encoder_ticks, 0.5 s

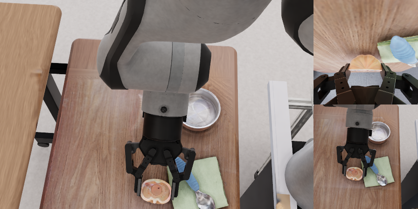R joints 11 19 -29 -152 72 114 -36, 331 48 32, 4 81 -59, -100 5 -1, 56. Camera 317 245 792, 3 -45 -89, -100 -7 0
2173,2265,1719,318,2872,3347,1642,56

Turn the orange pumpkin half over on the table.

2187,2155,1686,281,2801,3362,1837,16
